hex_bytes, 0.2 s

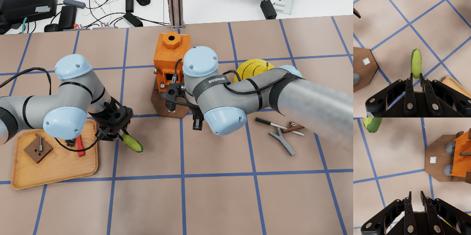R 38 708 315, 2 100 -1, 14 1 99, 30. L -221 715 271, 14 97 -18, -61 -6 -79, 23. Camera 798, -5 91 42, 100 5 0

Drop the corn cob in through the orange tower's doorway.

76A812800800800800AA28207DF7EA8147D2785FFF
